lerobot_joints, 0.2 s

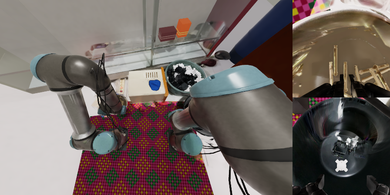R joints 16 -97 132 -125 -90 21, 227 -571 94, -1 0 -100, 100 -8 -1, 87. L joints 86 -47 147 -190 -91 61, 336 352 -174, 1 -2 -100, 91 41 0, 14. Camera 67 9 747, 38 1 -93, 2 -100 -1
{"right_j1.pos": 16.0, "right_j2.pos": -96.6, "right_j3.pos": 131.8, "right_j4.pos": -125.1, "right_j5.pos": -90.3, "right_j6.pos": 20.7, "right_grip.pos": 100, "left_j1.pos": 85.6, "left_j2.pos": -47.5, "left_j3.pos": 146.9, "left_j4.pos": -190.0, "left_j5.pos": -91.3, "left_j6.pos": 61.4, "left_grip.pos": 16}

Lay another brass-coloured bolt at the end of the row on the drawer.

{"right_j1.pos": 16.0, "right_j2.pos": -96.6, "right_j3.pos": 131.8, "right_j4.pos": -125.1, "right_j5.pos": -90.3, "right_j6.pos": 20.7, "right_grip.pos": 100, "left_j1.pos": 85.6, "left_j2.pos": -46.2, "left_j3.pos": 146.7, "left_j4.pos": -191.1, "left_j5.pos": -91.3, "left_j6.pos": 61.4, "left_grip.pos": 16}
